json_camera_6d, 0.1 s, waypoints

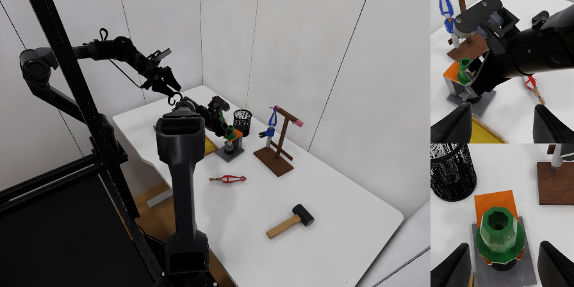R 35 -58 879, 59 23 77, 56 57 -60, 47. L -142 -186 794, 78 61 12, -37 61 -70, 40. Camera 696, 0 -75 -67
{"right": {"position": [0.035, -0.058, 0.879], "rotation": [0.582, -0.786, -0.207, 0.560, 0.572, -0.598], "gripper": 0.047}, "left": {"position": [-0.142, -0.186, 0.794], "rotation": [0.503, -0.500, -0.705, -0.372, 0.611, -0.699], "gripper": 0.040}}

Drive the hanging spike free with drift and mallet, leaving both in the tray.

{"right": {"position": [0.038, -0.040, 0.851], "rotation": [0.617, -0.773, -0.145, 0.588, 0.576, -0.568], "gripper": 0.047}, "left": {"position": [-0.154, -0.178, 0.814], "rotation": [0.560, -0.395, -0.728, -0.400, 0.641, -0.655], "gripper": 0.040}}
